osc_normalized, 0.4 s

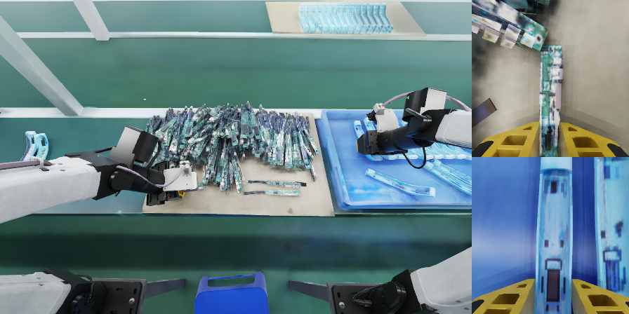R 403 -395 18, 42 3 -91, 6 -100 -1, 24. L 259 157 17, 18 -43 -88, -98 -12 -15, 13. Camera 57 -1 559, 49 1 -87, 2 -100 -1

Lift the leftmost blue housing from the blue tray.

[0.064, -0.015, 0.406, -0.022, -0.079, -0.022, 0.73, 0.019, -0.062, 0.436, -0.077, -0.185, 0.004, 1.00]
